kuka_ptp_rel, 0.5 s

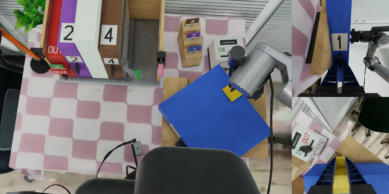R joints -56 -58 54 -102 -58 89 16, 404 -264 115, 16 -21 -96, -79 -61 0, 28. L joints -3 34 -80 -97 -124 41 -130, 189 -79 108, 65 -76 0, 0 0 100, 8. Camera 96 33 1106, 25 1 -97, 5 -100 0

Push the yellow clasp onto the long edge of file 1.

R: PTP_REL {A1 -0.11, A2 0.17, A3 0.35, A4 -0.08, A5 0.28, A6 0.05, A7 0.56}
R: GRIP(45.6)
L: PTP_REL {A1 0.04, A2 -0.08, A3 0.06, A4 -0.01, A5 0.07, A6 -0.06, A7 0.08}
L: GRIP(0.0)
